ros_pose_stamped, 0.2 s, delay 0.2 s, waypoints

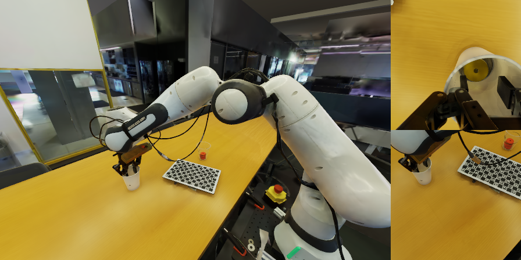R 687 275 85, 0 -1 -100, -17 99 -1, 42. Camera 101 452 591, 60 -68 -43, -74 -68 3
pose: {position: {x: 0.6869, y: 0.2749, z: 0.0851}, orientation: {x: -0.085, y: 0.996, z: -0.003, w: 0.001}}
gripper: {position: 0.0419}

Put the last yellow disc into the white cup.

pose: {position: {x: 0.6868, y: 0.2753, z: 0.0844}, orientation: {x: -0.085, y: 0.996, z: -0.002, w: 0.000}}
gripper: {position: 0.0427}
